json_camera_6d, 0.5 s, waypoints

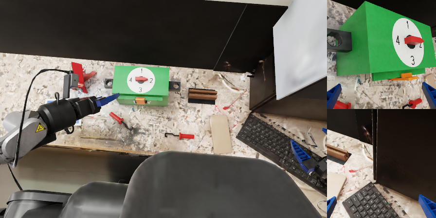R 440 89 645, -25 -59 77, 94 -32 6, 102. L -200 -40 773, 61 -33 72, 75 -7 -66, 102. Camera 914, 0 -26 -97
{"right": {"position": [0.440, 0.089, 0.645], "rotation": [-0.209, -0.742, -0.638, 0.944, -0.322, 0.065], "gripper": 0.102}, "left": {"position": [-0.200, -0.040, 0.773], "rotation": [-0.269, -0.942, -0.203, 0.748, -0.072, -0.659], "gripper": 0.102}}

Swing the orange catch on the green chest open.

{"right": {"position": [0.440, 0.089, 0.645], "rotation": [-0.209, -0.742, -0.638, 0.944, -0.322, 0.065], "gripper": 0.102}, "left": {"position": [-0.200, -0.033, 0.776], "rotation": [-0.279, -0.942, -0.184, 0.745, -0.092, -0.661], "gripper": 0.102}}
